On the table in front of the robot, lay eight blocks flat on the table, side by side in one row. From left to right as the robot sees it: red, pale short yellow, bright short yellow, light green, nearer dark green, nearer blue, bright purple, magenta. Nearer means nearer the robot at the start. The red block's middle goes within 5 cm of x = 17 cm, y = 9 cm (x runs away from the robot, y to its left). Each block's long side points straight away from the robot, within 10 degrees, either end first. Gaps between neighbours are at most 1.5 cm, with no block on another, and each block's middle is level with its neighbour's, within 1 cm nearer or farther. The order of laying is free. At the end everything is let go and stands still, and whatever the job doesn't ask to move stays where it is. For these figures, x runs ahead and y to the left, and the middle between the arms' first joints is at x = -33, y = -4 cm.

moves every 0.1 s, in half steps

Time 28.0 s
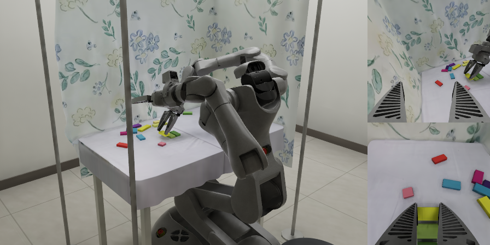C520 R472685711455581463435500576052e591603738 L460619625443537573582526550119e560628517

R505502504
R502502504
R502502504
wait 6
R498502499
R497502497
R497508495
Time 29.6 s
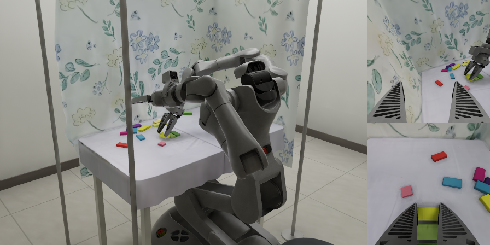C520 R471688711456582463436500577051e591604738 L460619625443537573582526550119e560628517

R500516497
R498510499
R498506499
R498504499501500498521
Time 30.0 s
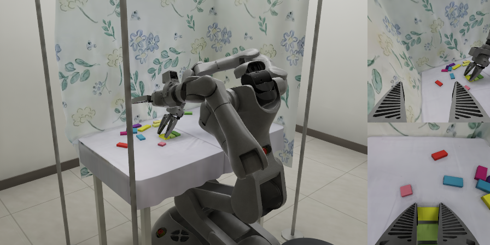C520 R471690711456582463436500577054e591605738 L460619625443537573582526550119e560628517

R498504499501500498521
R498502499500500500515
hold
hold
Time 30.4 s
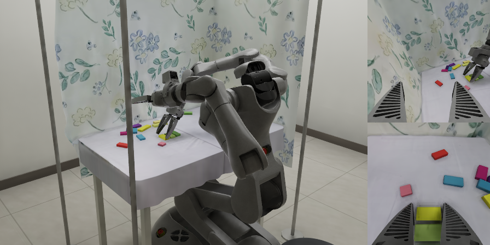C520 R471690711456582463436500577070e590605738 L460619625443537573582526550119e560628517

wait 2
R498488499
R500476500
R502468504
R503464505
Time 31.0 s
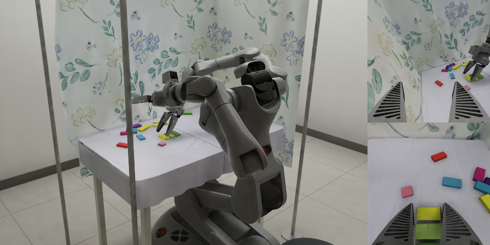C520 R472687712456582463436501577070e591603738 L460619625443537573582526550119e560628517

R518462525501506498500
R534460547503510497500
R558462577504518495500e563498506
R575466600504522495500e577506505
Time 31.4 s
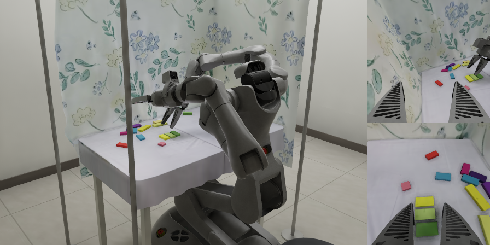C520 R480679723455583468443500582070e599601739 L460619625443537573582526550119e560628517

R588476613504526495500
R588476616504528495500
R587474618504528495500
R587472618505526494500e558514494
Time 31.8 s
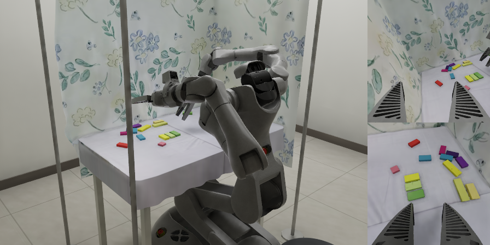C520 R497674745453586479459500591070e614601738 L460619625443537573582526550119e560628517

R587472618504526493500e548518493
R592484614499528492500
R588482613500528494500
R584476615502528494500
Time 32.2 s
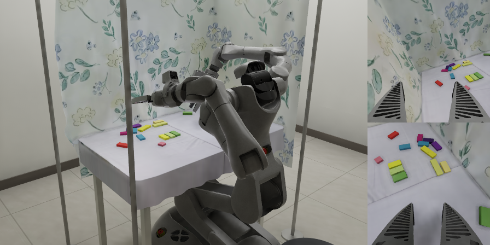C520 R512671765454588487474501597070e621603737 L460619625443537573582526550119e560628517

R580474610502526494500
R575474600501524496500e511506496
R566478587501520496500e506508500
R559492573500518494500
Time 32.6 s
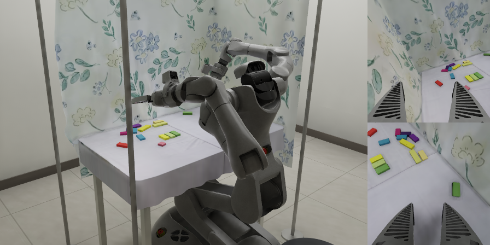C520 R529666787456590496492500600070e623603736 L460619625443537573582526550119e560628517

R545492559500514497500
R535490548501512498500
R524490533501508498500
R518492523
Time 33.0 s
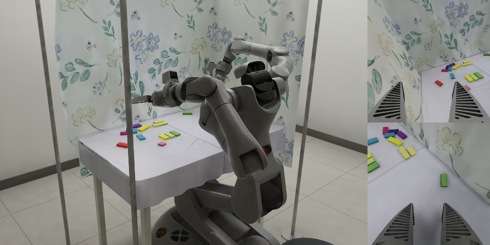C520 R535665796457590499500501600070e623603736 L460619625443537573582526550119e560628517

R508494512
R502496507501502498500
R500496503e498486499
Re501486498
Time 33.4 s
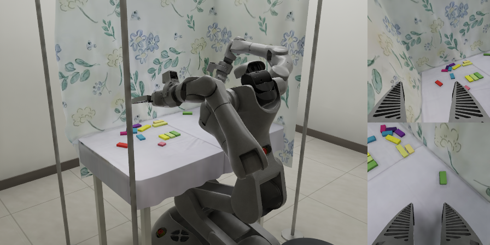C520 R537666797458591500501501600070e623602736 L460619625443537573582526550119e560628517

R496486505
R496492502
R497498500
hold
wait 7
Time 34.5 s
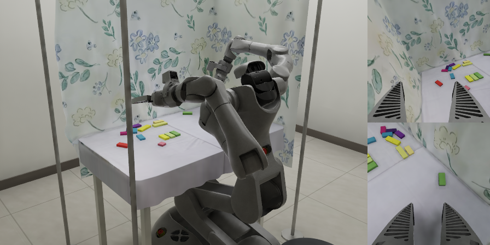C520 R536665797458591500501500600070e623601736 L460619625443537573582526550119e559629517

L505496507500504503460
L509494511502508504460
L532484537507524514477
L549472560511536525500
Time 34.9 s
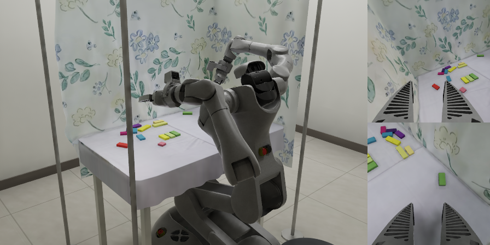C520 R536665797458591500501500600070e623601736 L464617630450532580586530541075e551638518

L570464578513550534500
L585462588513560540500
L592466586514564546500
L593470579511562549500e395610590
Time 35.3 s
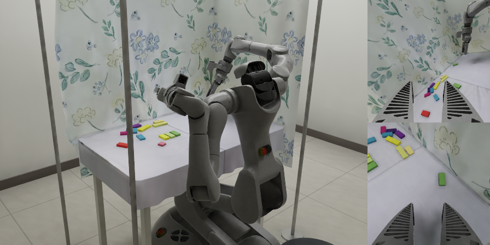C520 R536665797458591500501500600070e623601736 L481613646482517597586551507075e525665528

L600482574511562552500e443578577
L601498567509558552500
L602514560509552555500
L603526555509548557500e480522530
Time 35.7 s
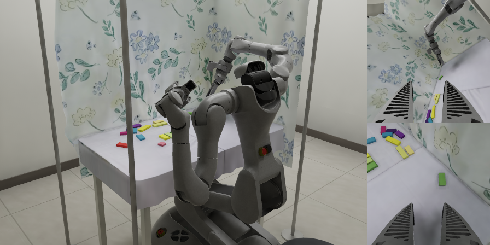C520 R536665797458591500501500600070e623601736 L501615661517512598557579480075e515677541

L604538551515540557500e519510508
L602556547515534554500
L601564548515526547500
L595566552518518541500e557484472
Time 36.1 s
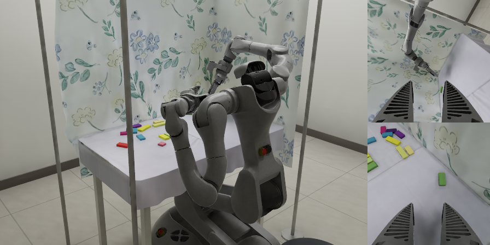C520 R536665797458591500501500600070e623601736 L521626672534511594519596482075e519680545

L592564559512512529500e528466451
L592574565504512519500
L577560576492512512500
L564550585484510507500e334514572
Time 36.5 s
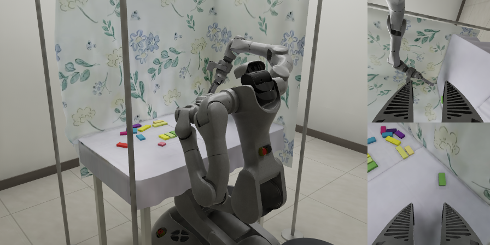C520 R536665797458591500501500600070e623601736 L539638688540515591507598481075e513679547

L538532585479506509500e286504626
L525528576476506513500
L504510569475504518500
L493498567476502516500e318398710
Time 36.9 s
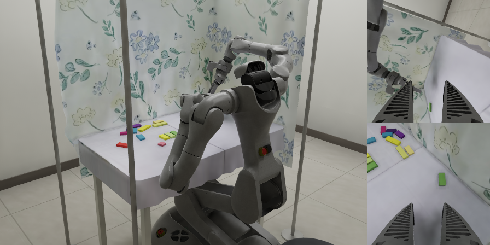C520 R536665797458591500501500600070e623601736 L546645701544534583500593462075e478675579

L486490566475504518500e311324686
L473500566469502524500e336276663
L459498570464502533500e374244650
L449494572462504539500e415228632
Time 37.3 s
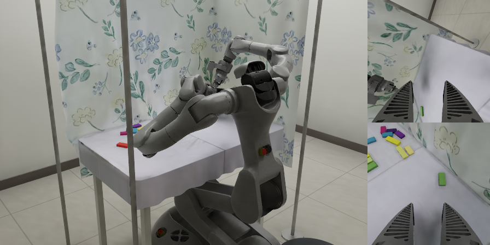C520 R536665797458591500501500600070e623601736 L546648710543556571486582444075e453643607

L432488574457508548500e452206609
L420480574455510553500e493194589
L403470565455514559500e538182566
L390464559456516565500e591178550
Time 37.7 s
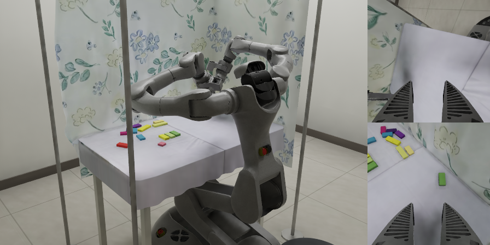C520 R536665797458591500501500600070e623601736 L535653718528584545460553425075e453598623

L369456547455520569500e645186536
L353452538457522573500e706210535
L333448527460524576500e750262538
L323444521461528577500e785334552
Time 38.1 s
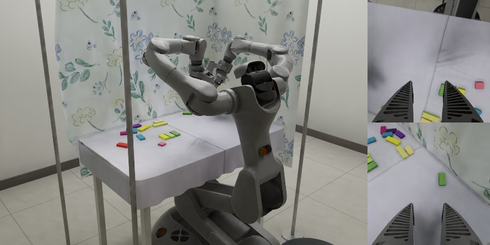C520 R536665797458591500501500600070e623601736 L512655720497599514437509423075e481559632

L324444519467530574500e770422565
L328456515469532571500e728502577
L342478516473532563500e650548574
L370502518477530552500
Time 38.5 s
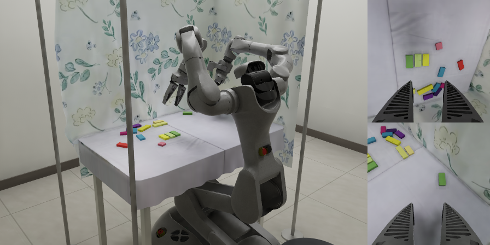C520 R536665797458591500501500600070e623601736 L478650722455589498430464438075e516556646

L384534525485524537500
L394552536489520525500
L418566559501516511500
L441578576510516498500
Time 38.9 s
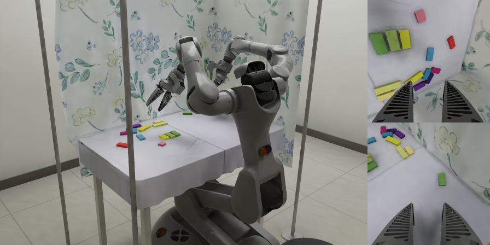C520 R536665797458591500501500600070e623601736 L457659733441581503429451449075e514568654

L469580589517512486500
L488578595521510478500
L505574596523506475500e448552519
L516572592525504474500e449552514
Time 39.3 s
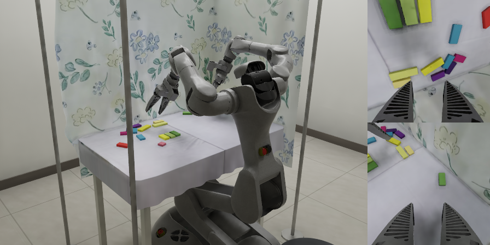C520 R536665797458591500501500600070e623601736 L456673753454586521420470448075e507579659

L514570580525500471500
L522558573523502472500
L522544563518502479500
L519534552515500482500e500558516
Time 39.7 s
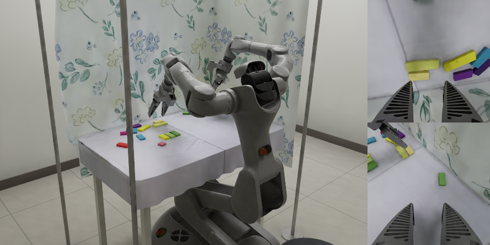C520 R536665797458591500501500600070e623601736 L460682768469588536416492446075e503588662

L522530536509500486500
L513522524505500491500
L512516513502502494500e495516503
L509510505e488500498
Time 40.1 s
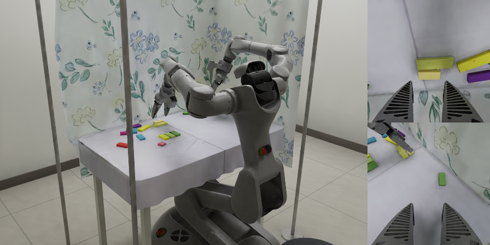C520 R536665797458591500501500600070e623601736 L463685773475588540415500447075e505595664

L497510495
L498506496
hold
hold
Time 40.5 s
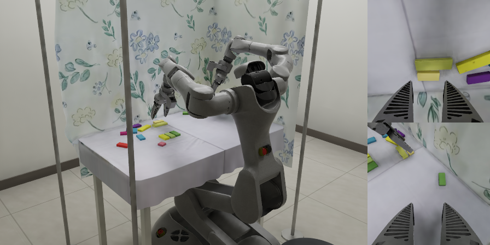C520 R536665797458591500501500600070e623601736 L463686773475588540415500447075e504595664

hold
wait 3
L496498499500502500483
L494496498500504500483
L482492493502510501492
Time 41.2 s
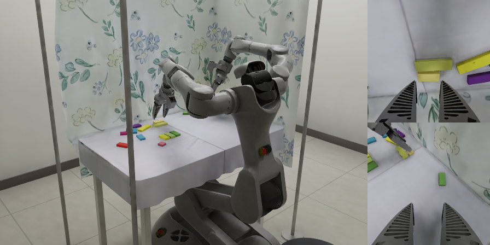C520 R536665797458591500501500600070e623601736 L463686772476589540414500449057e502593662

L473490488503516503500
L448484477507530504500e394412442
L428480468510542503500e389422433
L422480463510546501500
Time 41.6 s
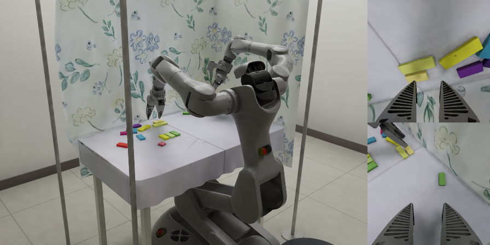C520 R536665797458591500501500600070e623601736 L454685768485586548404499473057e486582653

L420488461508548499500
L427492465510546498500
L433494467510542498500
L445496472508536499500
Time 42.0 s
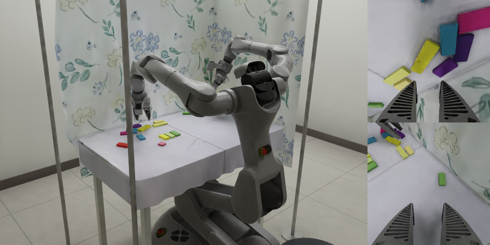C520 R536665797458591500501500600070e623601736 L440685760503584555400500506057e475580646

L448498477507532498500
L460502482505526497500
L465506486506518500500e482538500
L476508491503514500500
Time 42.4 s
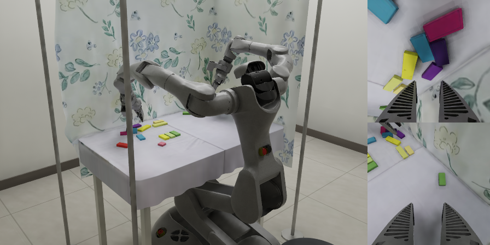C520 R536665797458591500501500600070e623601736 L433685757514582556403500524057e471586646

L485506493501510498500
L493506496e494516500
L497506497
L497504497
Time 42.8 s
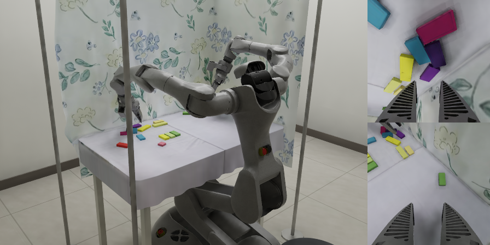C520 R536665797458591500501500600070e623601736 L431686756516581556404500527057e470589646

L497502497
hold
hold
hold
L501508498
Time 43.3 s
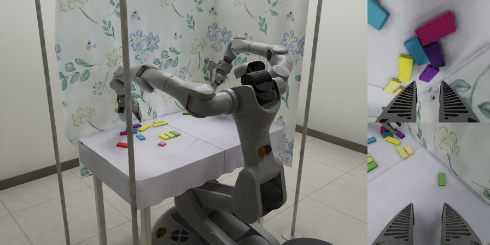C520 R536665797458591500501500600070e623601736 L431686756516581556404500527057e470590646

L501514498
L500520500
L499522502
L499518502
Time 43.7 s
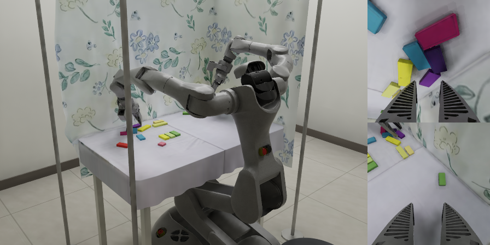C520 R536665797458591500501500600070e623601736 L431690756516582556404501527057e470592647

L499514502
L499508502
L499506502
L499502502503500500460
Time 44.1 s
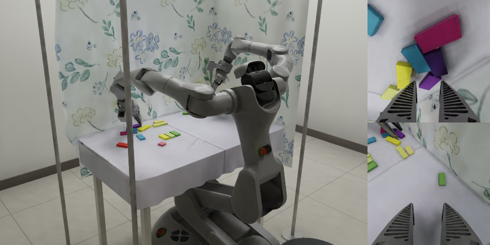C520 R536665797458591500501500600070e623601736 L431692756516582556404500527047e470593647

L499500502503500500460
L499496502503500500472
L500496503500500500480
L500496503500500500480
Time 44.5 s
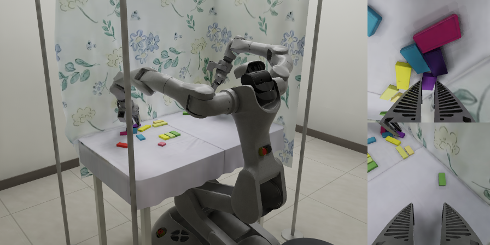C520 R536665797458591500501500600070e623601736 L431692756516581556404500527030e469592646

L500498500500500500480
L500488500
L497474500
L499464502
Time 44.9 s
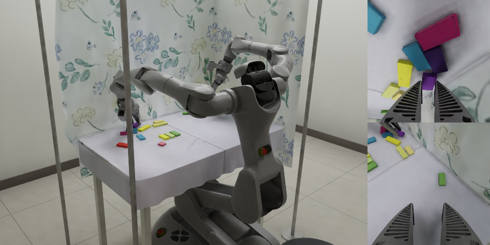C520 R536665797458591500501500600070e623601736 L431689756516581556404500527030e469591646

L500462500
L513464498500494500490
L522466495501488498490
L547472490501478498490
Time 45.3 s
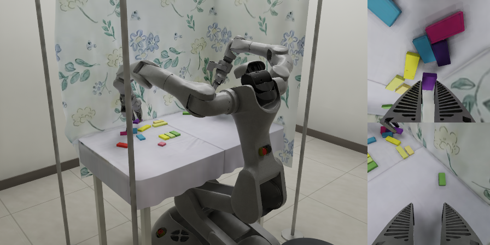C520 R536665797458591500501500600070e623601736 L435684756512581557402500520030e468582641

L564478483502470501490
L582484475500466500490
L584488474500462500490
L591494472500460500490e481480458
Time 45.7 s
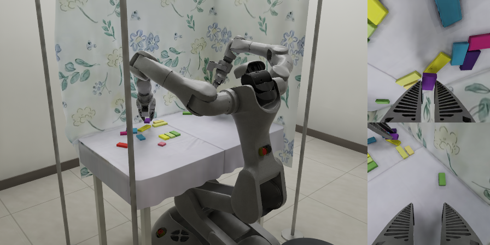C520 R536665797458591500501500600070e623601736 L449682752498581558400500497030e465571631

L600494475500458500490e485494474
L614504468500450497490
L626510465500444497490
L628510469500446500490
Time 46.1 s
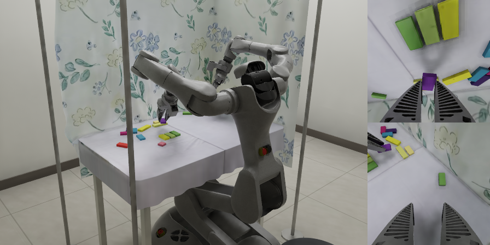C520 R536665797458591500501500600070e623601736 L470681747477581554408500461030e466570630

L625512472500450500490
L613516475498456499490e575514582
L600518477498460499490
L578516482500468500490
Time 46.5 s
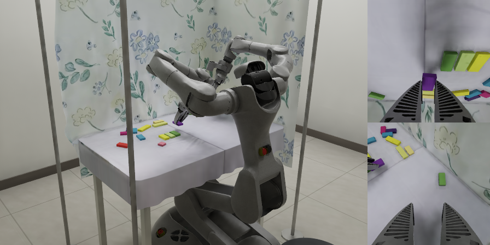C520 R536665797458591500501500600070e623601736 L493683741460581542428500431030e481572646

L564516486500474500490e586498547
L546514489500482500490e576486530
L527500499503488503490
L511500499502494501490
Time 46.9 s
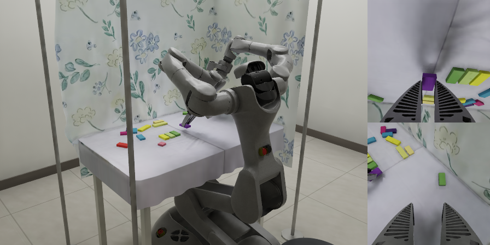C520 R536665797458591500501500600070e623601736 L502685739455581538436501423030e494571652

L504502498e536482501
Le530480499
L496490505
L494496500
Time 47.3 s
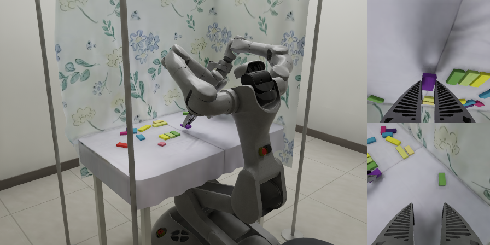C520 R536665797458591500501500600070e623601736 L503685739455581538436501423030e497569652

L496500499
L496500499
L496500499
L494500498
L494500498
L496498499
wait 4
L500502497
L501502496499504502490
L505508494499508502490e519480493
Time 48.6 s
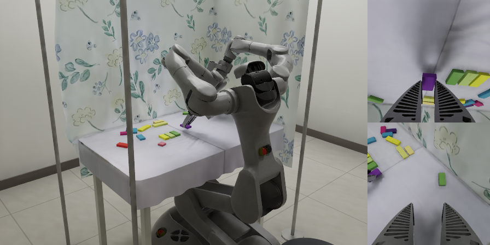C520 R536665797458591500501500600070e623601736 L502686738455581538436500423030e498569652

L505510494500508500490e523476491
L505510497502506501490
L504516498499504502490
L503518500
